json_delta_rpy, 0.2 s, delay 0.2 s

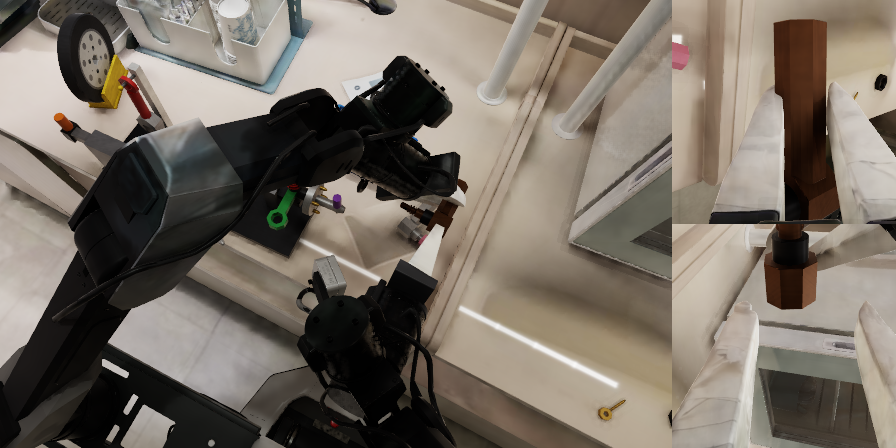R 364 -6 184, 97 -5 -24, 24 -3 97, 42. L 444 -5 162, 28 -64 -72, 13 -72 68, 22. Camera 145 13 695, 35 17 -92, 44 -90 0

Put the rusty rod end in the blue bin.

{"right": {"position": {"x": -0.2, "y": 0.2, "z": -0.3}}, "left": {"position": {"x": 18.1, "y": 23.4, "z": -7.5}, "rotation": {"roll": 4.1, "pitch": -8.5, "yaw": -9.5}, "grip": 0.00}}
